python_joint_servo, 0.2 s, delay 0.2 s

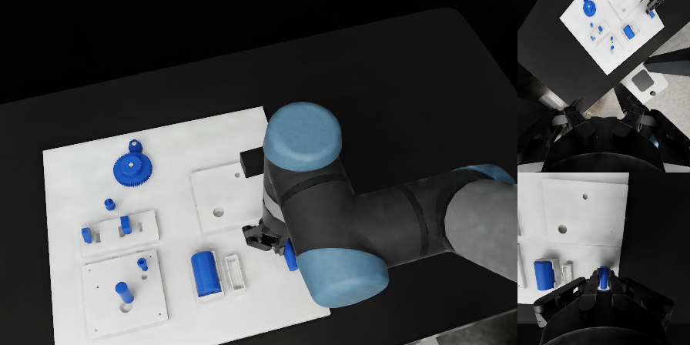R joints -181 -80 132 -144 -90 -2, 422 -128 43, 2 -1 -100, 1 -100 1, 14. L joints -205 -117 116 -88 -89 18, 326 249 324, 1 1 -100, -69 -73 -2, 85. Camera 149 6 757, 48 -16 -86, -30 -95 1
right.servo_j([-3.167, -1.394, 2.310, -2.509, -1.574, -0.035])
right.gripper.move(0.014)
left.servo_j([-3.580, -2.050, 2.016, -1.537, -1.556, 0.320])
left.gripper.move(0.085)

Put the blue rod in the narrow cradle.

right.servo_j([-2.942, -1.411, 2.352, -2.762, -1.632, 0.240])
right.gripper.move(0.000)
